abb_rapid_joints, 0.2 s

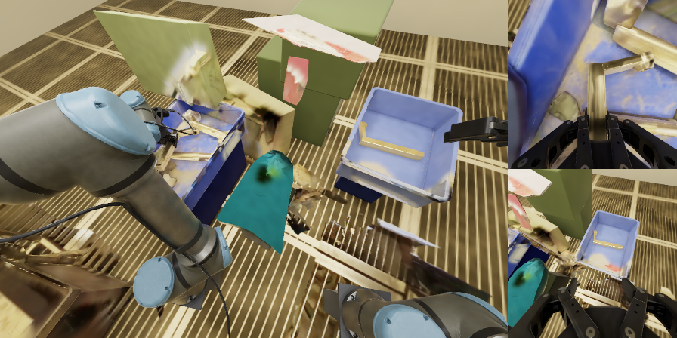R joints -73 -54 -110 -78 82 16, 376 -367 437, 49 -1 -87, -1 -100 0, 87. L joints -51 -111 -109 -43 90 28, 539 564 66, 11 6 -99, 18 -98 -4, 30. Camera 78 2 767, 47 16 -87, 17 -98 -9
T_ROB_R: MoveAbsJ [-73.0,-54.2,-110.5,-78.2,82.5,15.6], vmax, fine, tool0;
T_ROB_R: g_MoveTo 87.4;
T_ROB_L: MoveAbsJ [-51.4,-111.1,-109.1,-43.4,89.9,28.3], vmax, fine, tool0;
T_ROB_L: g_MoveTo 29.5;

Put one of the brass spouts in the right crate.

T_ROB_L: MoveAbsJ [-52.9,-106.8,-109.7,-47.2,89.6,28.2], vmax, fine, tool0;
T_ROB_L: g_MoveTo 0.0;
